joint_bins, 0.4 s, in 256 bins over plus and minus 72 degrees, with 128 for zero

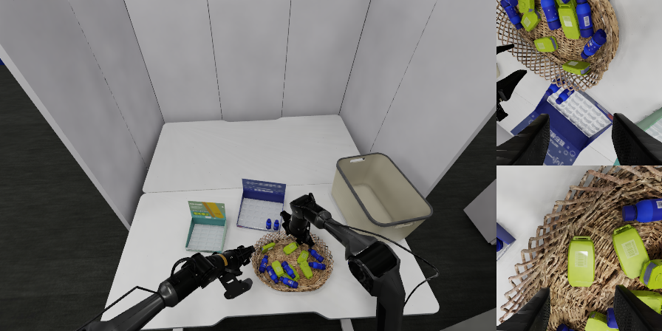R joints 26 115 -88 -2 67 87, 362 -130 118, 3 2 -100, -85 -52 -4, 49. L joints -43 75 -49 2 30 115, 250 69 216, 45 -42 -79, -16 83 -54, 49. Camera -90 43 994, 70 -1 -72, -5 -100 -3

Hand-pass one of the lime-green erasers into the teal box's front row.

128 135 139 126 109 131 119 128 128 128 128 128 128 123
